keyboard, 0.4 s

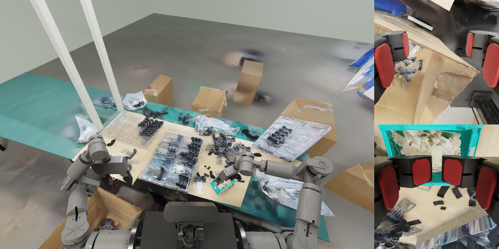R 302 1172 581, -10 98 18, -88 0 -48, 2. L -403 1081 497, 1 100 -1, 100 -1 1, 106. Camera 1238, 2 71 70, 100 -3 0

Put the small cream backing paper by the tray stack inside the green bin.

R> d1 s1 z8
